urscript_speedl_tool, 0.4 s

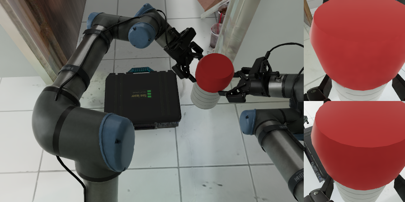R 250 748 485, -69 58 43, 52 0 85, 88. L 170 747 534, 70 57 -43, -52 0 -85, 88. Camera 1036, -2 87 49, 100 2 0

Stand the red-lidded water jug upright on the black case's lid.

speedl(in_tool([0.122, -0.103, 0.159, 0.00, 0.00, 0.00]), a=5) # right
rq_move(0) # right
speedl(in_tool([-0.109, 0.104, -0.167, 0.00, 0.00, 0.00]), a=5) # left
rq_move(0) # left
